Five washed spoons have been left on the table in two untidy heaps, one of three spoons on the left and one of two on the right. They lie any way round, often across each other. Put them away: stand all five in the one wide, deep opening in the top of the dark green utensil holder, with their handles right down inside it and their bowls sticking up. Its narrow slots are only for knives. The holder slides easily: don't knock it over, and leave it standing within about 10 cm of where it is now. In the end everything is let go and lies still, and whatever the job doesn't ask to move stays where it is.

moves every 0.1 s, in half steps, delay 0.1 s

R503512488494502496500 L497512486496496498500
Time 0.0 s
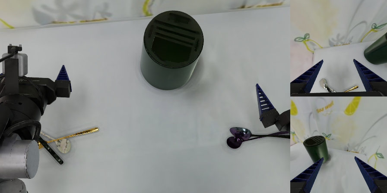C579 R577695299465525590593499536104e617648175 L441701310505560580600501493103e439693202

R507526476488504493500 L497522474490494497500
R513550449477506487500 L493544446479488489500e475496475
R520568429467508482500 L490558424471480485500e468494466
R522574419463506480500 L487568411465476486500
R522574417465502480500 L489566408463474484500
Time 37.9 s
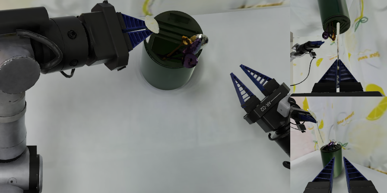C579 R555700305437493577577505563030e615665194 L506665316578554533470484594008e435672246

hold
hold
hold
hold
hold
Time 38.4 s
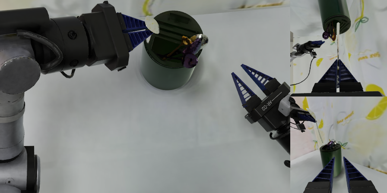C579 R555700305437494577577505564030e615665195 L506666316578554533470485594008e434672246

hold
L518488507492500496493
L539476514484500493493
L537516512488502493493
L520564507490500495493
L506588502492498498493e491526472
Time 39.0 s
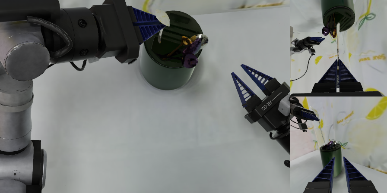C579 R555700305437494577577505564030e615665195 L512664318580552529470492595008e437670249

L500582500e485522471
L494580500
L496572500
L498566498
L498564498
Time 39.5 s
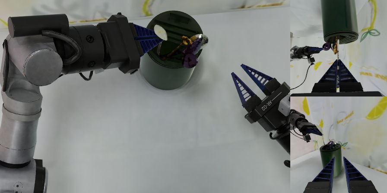C579 R555700305437494577577505564030e615665195 L512687319580553528469495595008e435677242

L498556500e491506488
L500548500e488502493
L498540500
L498532500
L500516500498500500523
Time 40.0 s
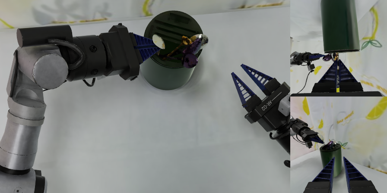C579 R555700305437494577577505564030e615665195 L511699319580553528469495595008e434679238

L502504498498500500523
L502500500500502500517
L502500500
hold
hold
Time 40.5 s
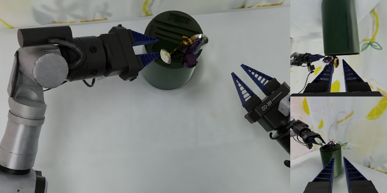C579 R555700305437494577577505564030e615665195 L511701319580553528470496595030e434679238

hold
hold
hold
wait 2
L486490495
L471480489
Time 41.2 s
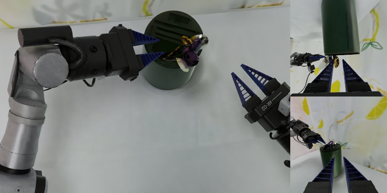C579 R555700305437494577577505564030e615665195 L511700318580553527470496595030e434679238

L438470493500500498500
L416464494498502494500
L407484519496504492500
L414508540494506490500
L434510533494504492500
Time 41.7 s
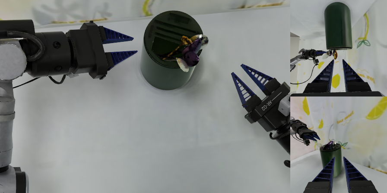C579 R555700305437494577577505564030e615665195 L494694319584550523475499597030e426675239

L451504517494502496500
L476500505
L490498504
hold
hold
